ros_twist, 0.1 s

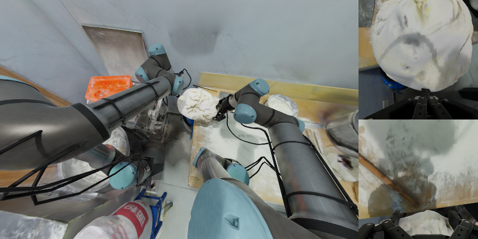R 373 -231 149, 8 31 -95, -96 29 2, 88. L 495 21 180, -15 -30 -94, -92 39 2, 0. Camera 61 0 770, 39 1 -92, 1 -100 -1

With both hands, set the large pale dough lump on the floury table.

right_twist: {linear: {x: -0.016, y: -0.044, z: -0.016}, angular: {x: 0.00, y: 0.00, z: -0.05}}
right_gripper: {position: 0.088}
left_twist: {linear: {x: -0.005, y: -0.051, z: -0.017}, angular: {x: 0.01, y: 0.03, z: -0.07}}
left_gripper: {position: 0.000}
